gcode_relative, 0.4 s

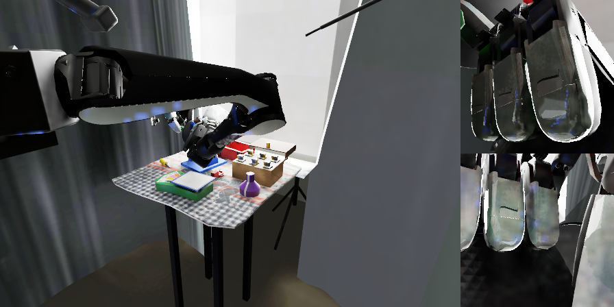R 473 56 167, 6 99 16, -85 13 -50, 10, tips 52 91 63, 57 58 69, 21 78 1, 33 77 -15, 45 76 -30. L 479 153 130, -26 -80 -55, 96 -17 -21, 15, tips 30 -100 66, 31 -62 74, 12 -85 1, 27 -83 -11, 43 -81 -24. Camera -200 -564 416, 75 55 -37, 59 -81 0

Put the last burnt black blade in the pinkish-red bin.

T1 G91 G1 X-2.5 Y-9.2 Z-1.1 A0.0 B0.0 C0.0 S0.0
T2 G91 G1 X0.0 Y0.0 Z0.0 A0.0 B0.0 C0.0 S0.0
